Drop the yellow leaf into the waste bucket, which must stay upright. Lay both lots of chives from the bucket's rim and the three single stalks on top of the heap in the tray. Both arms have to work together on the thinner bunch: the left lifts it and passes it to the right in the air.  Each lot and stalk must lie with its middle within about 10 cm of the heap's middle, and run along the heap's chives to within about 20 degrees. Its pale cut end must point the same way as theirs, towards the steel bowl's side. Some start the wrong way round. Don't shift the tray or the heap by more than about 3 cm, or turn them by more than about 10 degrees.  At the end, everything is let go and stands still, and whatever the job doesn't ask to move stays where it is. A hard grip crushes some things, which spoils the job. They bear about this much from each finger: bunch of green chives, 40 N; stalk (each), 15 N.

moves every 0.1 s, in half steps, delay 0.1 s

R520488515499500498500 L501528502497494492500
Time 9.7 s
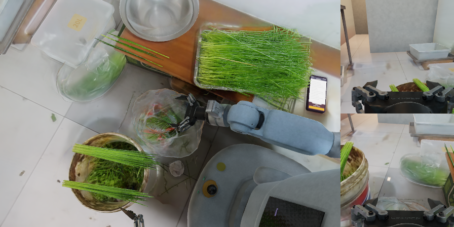C576 R500733313423559524527497596104e644673266 L455692218420529553555500583104e593668137

R542478531496498498500 L502556503492488483500
R554472542e551464551 L517566505493488475500e483506495
R555476543498498497500e553458557 L528558503495488474500e482500481
R557478539 L539552507493492472460
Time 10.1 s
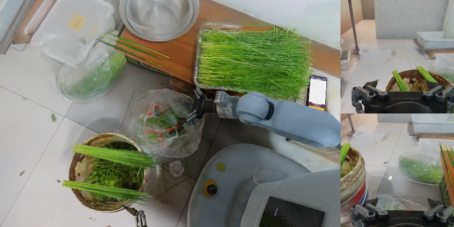C576 R509729319423560521526500597104e650668271 L458705217421544543547496588104e592670139

R555480541500498497500 L545546515495492471460
R557484539498498497500 L534542524490488472463e482526532
R555484541e542452533 L527542537486488473482e414538489
R558486541500498500460e543448535 L514538553484488477494
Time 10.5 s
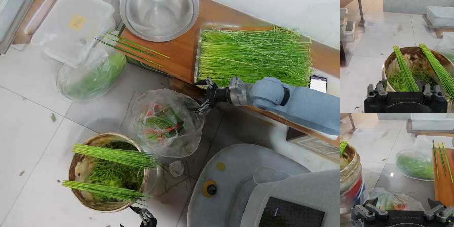C576 R520725327424562519525502597104e659660277 L466715221430564532536493593059e584673140

R561492538500496497460 L506542556480490478500
R562496540499496496460 L496546557481490479500e325546521
R561496541498498497460 L484546551482486481500e372542563
R560498544496498495460 L470548539490482485500
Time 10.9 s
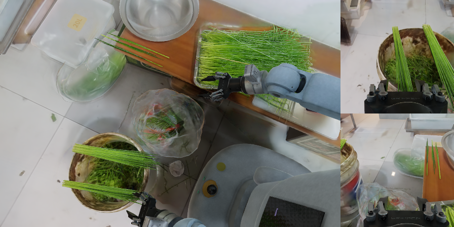C576 R533723336424563515522503598042e666650282 L466726231440579514524501597058e556682143

R562498543498498494465 L461550531498480488500
R562496546499500493480 L477536510499486493500e460508527
R562500543498502491492e521454524 L491512502500494497500e453496489
R559500542496502488500e519454531 L495498497
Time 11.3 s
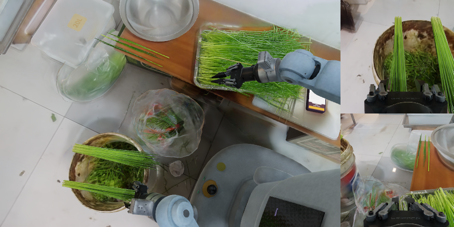C576 R545722344427567514522504597015e670642285 L462731234443582510516500599058e547685150

R561502541494500487500 L497500500
R560500544494502487500 Le461490480
R562502546495504484500 Le451488477
R559504545494504482500 L496498498
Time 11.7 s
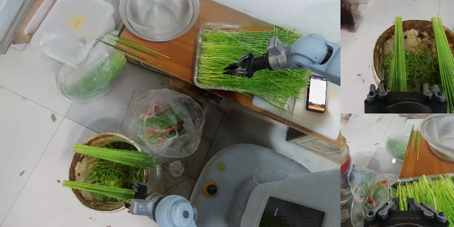C576 R555722351433574512524506597015e672635291 L462731234443581510516500599058e542684147

R559504545494504482500e506448549
R535504528497502490500e507452541 Le465490485
R533510525497500490500 Le458486479
R534510527494502489500 L495498497
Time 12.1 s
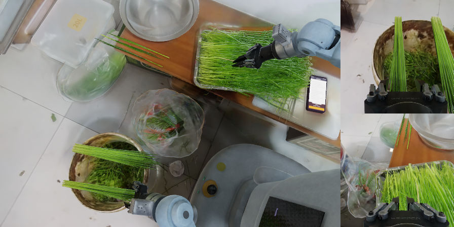C576 R563723357440580510525507596015e673628298 L462731234443581510517500599058e539683145

R536508533497502490500
R521506517498502494500e499462531
R515508516499502496500e497458535 Le467490488
R516512513499498493500 Le467488488
